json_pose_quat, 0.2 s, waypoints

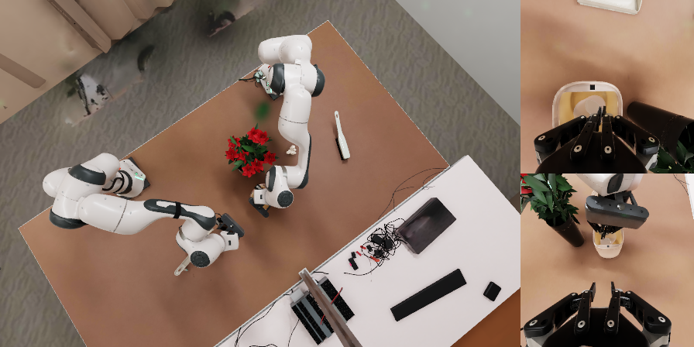R 522 -154 225, -10 38 -92, 98 17 -4, 37. L 477 41 118, -26 -16 -95, -94 -17 28, 5. Camera 542 -7 1472, -11 8 -99, 58 81 0
{"right": {"position": [0.522, -0.154, 0.225], "rotation": [0.167, -0.632, -0.747, -0.116], "gripper": 0.037}, "left": {"position": [0.477, 0.041, 0.118], "rotation": [0.146, 0.764, -0.627, -0.048], "gripper": 0.005}}

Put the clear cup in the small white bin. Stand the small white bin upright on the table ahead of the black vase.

{"right": {"position": [0.522, -0.153, 0.224], "rotation": [0.165, -0.633, -0.748, -0.115], "gripper": 0.036}, "left": {"position": [0.481, 0.038, 0.096], "rotation": [0.145, 0.758, -0.634, -0.051], "gripper": 0.000}}
